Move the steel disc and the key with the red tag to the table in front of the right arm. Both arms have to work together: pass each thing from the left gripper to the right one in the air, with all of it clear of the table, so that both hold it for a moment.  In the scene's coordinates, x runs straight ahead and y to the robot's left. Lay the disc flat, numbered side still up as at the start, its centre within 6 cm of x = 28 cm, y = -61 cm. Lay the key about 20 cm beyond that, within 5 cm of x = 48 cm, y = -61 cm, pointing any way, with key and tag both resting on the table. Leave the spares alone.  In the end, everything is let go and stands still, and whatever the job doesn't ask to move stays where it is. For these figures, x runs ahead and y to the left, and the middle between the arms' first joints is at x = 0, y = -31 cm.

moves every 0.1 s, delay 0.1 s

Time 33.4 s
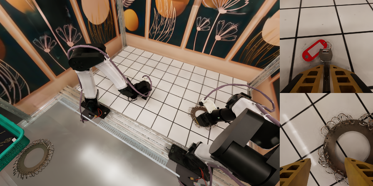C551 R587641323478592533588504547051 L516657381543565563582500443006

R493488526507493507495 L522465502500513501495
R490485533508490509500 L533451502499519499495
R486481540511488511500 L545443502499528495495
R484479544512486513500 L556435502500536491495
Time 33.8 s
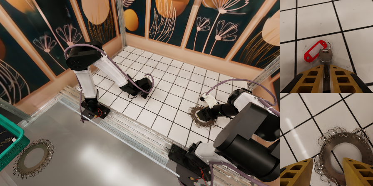C551 R587637330471588538585505553045 L516655381541571557577507436006

R482478545513486514500 L559440500501544488495
R481478545513485515500 L559445498502548487495
R479477544513485515500 L559447495502552486495
R479477544513485515500 L561445494503553485495
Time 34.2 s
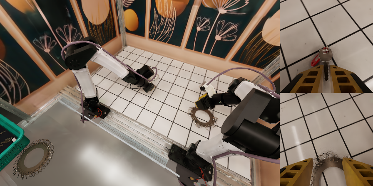C551 R584630345456578544576506565045 L525648383555576536552503415006

R478477544513485516500 L561447493503555484495
R478478544513485516500 L557452491503555485495
R475481543512486516500 L552454490503554485495
R473484541512486516500 L548454490503554485495
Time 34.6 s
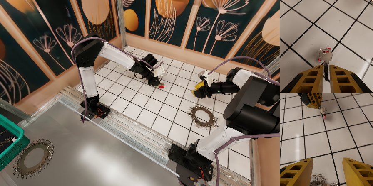C551 R581622360441565547565504576045 L538642384566575504510496401006

R469491535510488514500 L541455490503549485495
R469497531508489513500 L535458490502544485495
R471504524506492510500 L525464489502536486495
R475507523506495507500 L520468490502529487495
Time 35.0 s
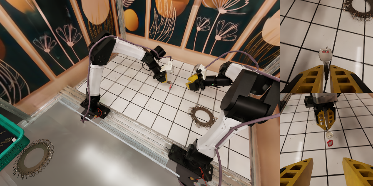C551 R573619370428553544554504584045 L549637384564573475470494405006

R481508518505497505500 L514471492502520487495
R484510514503498504500 L512471496502514487495
R489513509501499504500 L512471499502509487495
R493514505499500504500 L515471502503507486495
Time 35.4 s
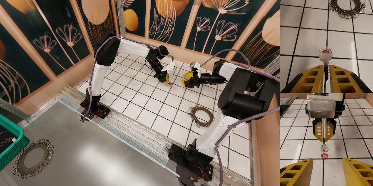C551 R568618375425548544551500586045 L549636381558573464456491411006

R495514503498500504500 L517471503503506485495
R495513502498500503500 L517471504504505485495
R495513502498500503500 L516474504504504486495
R495513502498500503500 L514479504504503489495
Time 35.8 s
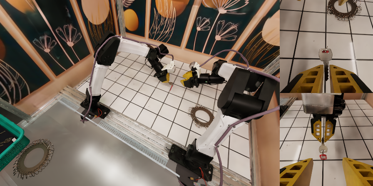C551 R567619375424547545551500586045 L550634381560570461452492412006

R496511501498500502500 L511483504503502491495
R497506501 L509486504503501493495
R498501501 L505492502502500496495
L502496501
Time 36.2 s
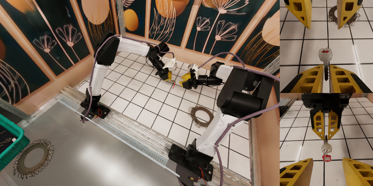C551 R566622376423547544551503586045 L553630382564566461450498414006

L500497501
L499498500
L499498500
L499498500
L498498500
L498498500
L499498500
L499498500
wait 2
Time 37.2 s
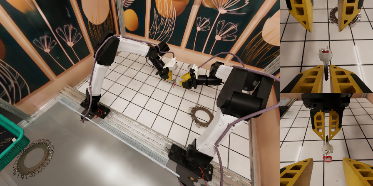C551 R566622376423546544551503586045 L553630382565565462450499414006

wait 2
L499502500
L499502500
L499502500
R494504504505499497500 L499502500
R487508507509498495500 L499502500
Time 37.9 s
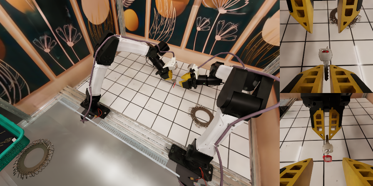C551 R566622376423546544551502586045 L553629382565565462450500414006

R483510510510498494500 L499502500
R485504515512499493500 L499502500
R490497518511501493500
R492495518509501494500
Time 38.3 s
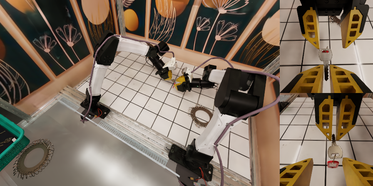C551 R560629377422546543548498588045 L553630382565566462450499413006

R495493513506501495500
R501492509505502496500
R505493507504503497500
R506494505503503497500
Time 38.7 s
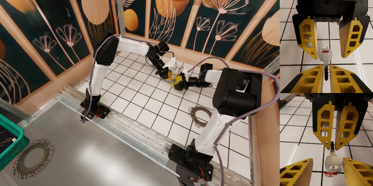C551 R556629379422545544546493588045 L553630382565566462450499413006

R506494504503503497500
R506493504503502497500
R504493503502502497500
R503494503502501497500
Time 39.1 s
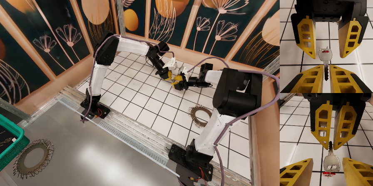C551 R557628380424546545547492588045 L553630382565566462450499413006

R502496502
R502498502
R501499502
R500499502
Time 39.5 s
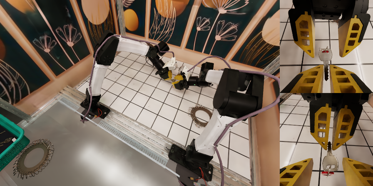C551 R557628380425547546548491587045 L553630382565566462451499413006

R500498502
R500498501
R501498501
R500498501
R500498501
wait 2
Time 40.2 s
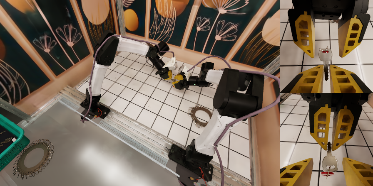C551 R557627380425547547548490587045 L553629383565566463450500413006

hold
hold
R500500500500500501460
R500500500500500501460
R499500499500500501477
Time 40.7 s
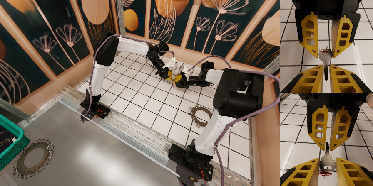C551 R558627381425547547548489587023 L553629382565566462450499413006

R499500499499500501478
R499500499499500501478
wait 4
L500500500500500500519
L500500500500500500519
L500500500500500500514
hold
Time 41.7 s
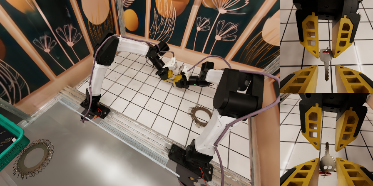C551 R558627381425547547548489587023 L553629382565566462450499413023

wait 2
R511501493 L490496505
R523501487500501500490 L481491509
R544504479499509500490 L466485515
R558505474498516500490 L454480518
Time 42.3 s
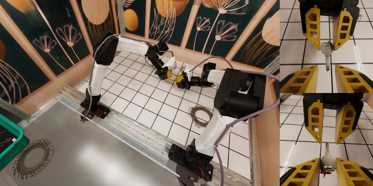C551 R562627379426546548550491586023 L551629384566565463451500413023

R564509469496525500490 L451481515
R563512467494531500490 L454486509499503502500
R564515470493535500490 L463494501498504503500
R570515476493538498490 L469499496497504503500
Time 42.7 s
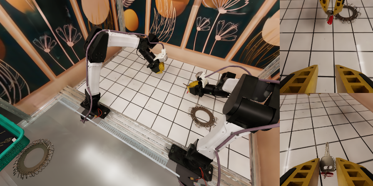C551 R581629368439548564571498570023 L539622393568565467454503411023

R575516479492540497490 L479501493497504503500
R577516479492542497490 L486501492497504503500
R577518480492542497490 L491500492497504502500
R577519482492542497490 L492499493497503502500
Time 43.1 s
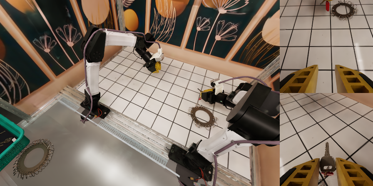C551 R602633359466553578593504537023 L535622393567565465453502412023

R564524499493534496490 L493499494498502502500
R551530514495527495490 L493499495498502502500
R533537529496517496490 L495498496
R522543536497512497490 L496498497
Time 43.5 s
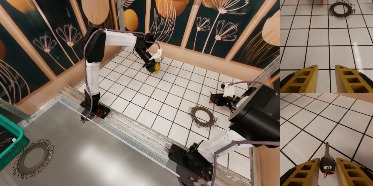C551 R618638357491558581600506507023 L533622392566566463451500413023

R517534538499508495490 L499497499
R520522537501507493490 L500496501
R522515534503506492490 L501496501
R520516532502506492490 L502496502
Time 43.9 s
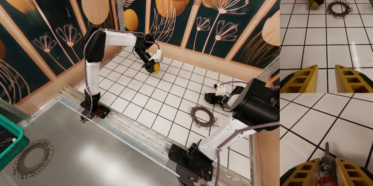C551 R619649368492561579600509503023 L532622391564566462450498413023

R516518527501505493490 L502496501
R514518525501505494490 L502498501
R514513517501505494490
R515509511501505494490
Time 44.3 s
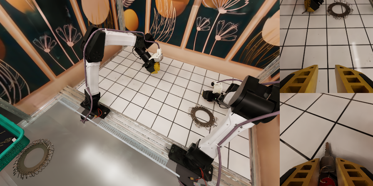C551 R619653374493561579600508503023 L532622391565566462450499413023

R514507507501504494490
R513507506501504494490
R513507506501504494490
R512508505501504494490
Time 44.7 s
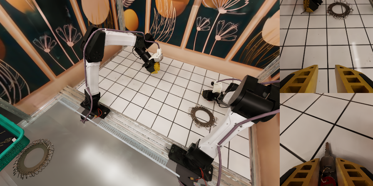C551 R620653375495560579600507502023 L532622391565566462450499413023

R510507504500503495490
R507506502499502497490
R503506500
R501506498
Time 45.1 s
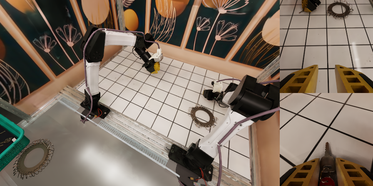C551 R623653377499559581600502499023 L532622391565566462450499413023

R499506497
R498505497
R498505497
R497505497
R498505497
R498505497
R497505497
R498505497
R498505497
R498505497
R498505497
R498504497
R498504497
R498504497
R498504498
R498503498499500501522
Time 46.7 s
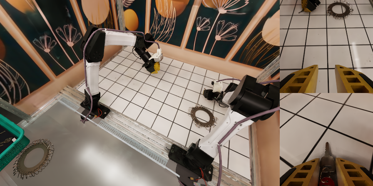C551 R623653377500559581600501499023 L532622391565566462450499413023

R498503498499500501522
R499502498499500501519
R500502498
R500502498
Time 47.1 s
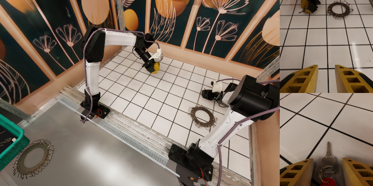C551 R622654377499559581600501501043 L532622391565566462450499413023

R500502499
R501490497
R500479497
R500463491
R499448486
R501438484503501499500
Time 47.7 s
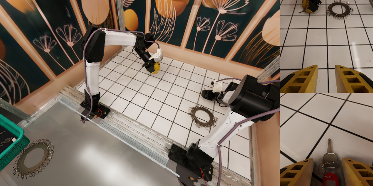C551 R621653375498564577600505499044 L532622391565566462450499413023

R506429486507500496500
R507432491510499494500
R505440495510498494500
R503451502510496494500
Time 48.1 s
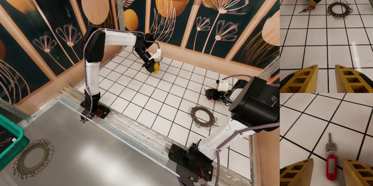C551 R622644368498567574600508495044 L532622391565566462450499413023

R503456506511496493500
R505456510512496492500
R507454512514496492500
R507453513514496491500
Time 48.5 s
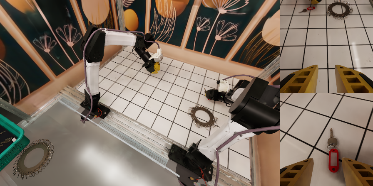C551 R620644366496570571599510495044 L532622391565566462450499413023

R508452514515497491500
R507455514514497491500
R507464513512497493500
R507476511509498494500
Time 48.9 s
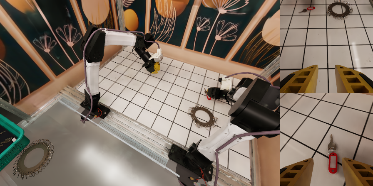C551 R621637367497565576600507498044 L532622391565566462450499413023

R505490506505499497500
R502498502
hold
R500502500
